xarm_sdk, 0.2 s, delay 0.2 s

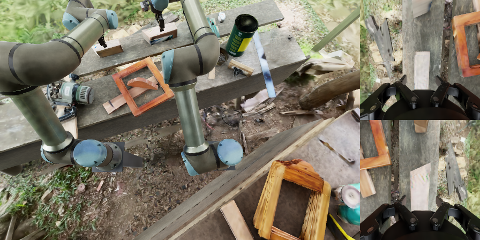R 787 31 107, 0 0 -100, 95 32 0, 87. L 676 364 99, -1 0 -100, -95 -32 1, 87. Camera -75 -76 984, 28 -1 -96, -1 -100 1
right.set_servo_cartesian([787.2, 31.1, 107.3, 180.0, 0.1, 108.8])
right.set_gripper_position(848)
left.set_servo_cartesian([676.3, 364.0, 99.2, 179.7, 0.0, -71.4])
left.set_gripper_position(843)

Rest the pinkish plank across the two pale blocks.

right.set_servo_cartesian([787.3, 31.1, 107.9, 179.9, 0.2, 108.8])
right.set_gripper_position(850)
left.set_servo_cartesian([619.7, 343.1, 115.4, 179.6, 0.0, -68.7])
left.set_gripper_position(850)
